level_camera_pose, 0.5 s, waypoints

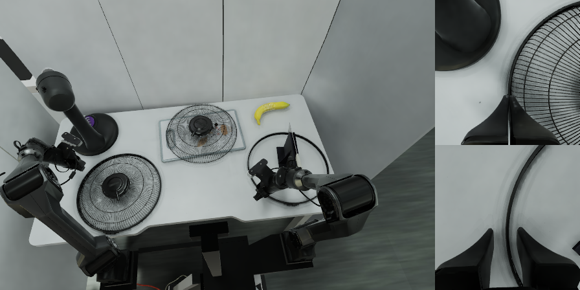R 148 904 369, -22 95 23, 73 1 68, 25. L -553 860 460, 15 95 27, 86 1 -50, 0. Camera 940, -2 85 53, 100 2 0
R537726342478595523573501568025 L362715365515595527586501450000

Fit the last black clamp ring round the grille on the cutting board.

R538732342480595522574500567026 L362715365515595527587501450000
